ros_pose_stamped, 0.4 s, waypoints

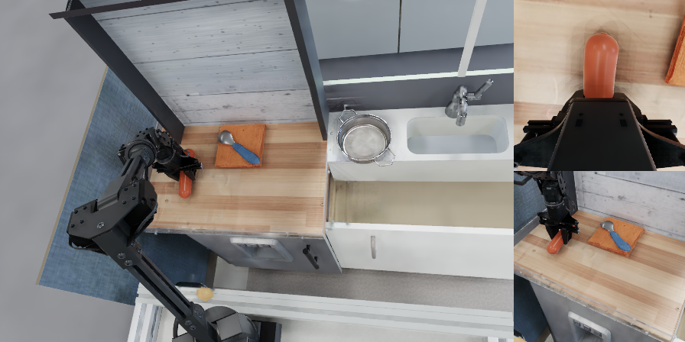R 311 147 17, 0 0 -100, 8 -100 0, 25. Camera -6 -250 733, 39 29 -87, 10 -96 -27
pose: {position: {x: 0.3114, y: 0.1469, z: 0.0173}, orientation: {x: -0.999, y: -0.040, z: 0.002, w: 0.001}}
gripper: {position: 0.0254}

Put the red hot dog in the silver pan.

pose: {position: {x: 0.3096, y: 0.1466, z: 0.0631}, orientation: {x: -0.999, y: -0.040, z: 0.001, w: 0.002}}
gripper: {position: 0.0144}
